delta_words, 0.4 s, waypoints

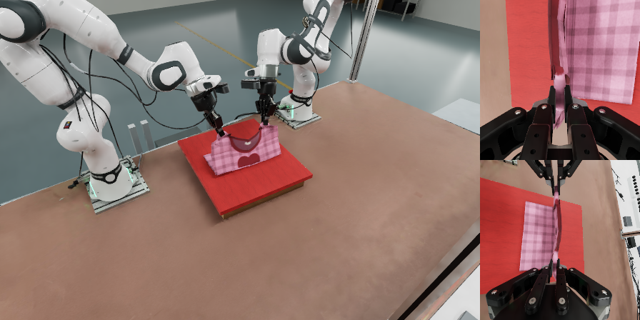R -76 627 892, 41 90 -17, 43 -35 -83, 12. L 102 637 982, -4 90 -43, -45 36 82, 12. Camera 878, 0 65 76, 100 0 0

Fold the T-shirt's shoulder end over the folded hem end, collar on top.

R left 30 down 28 away 39 tipnear 14 ccw 1 tipright 7 close 11 L left 25 down 16 away 46 tipnear 14 cw 2 tipright 5 close 11
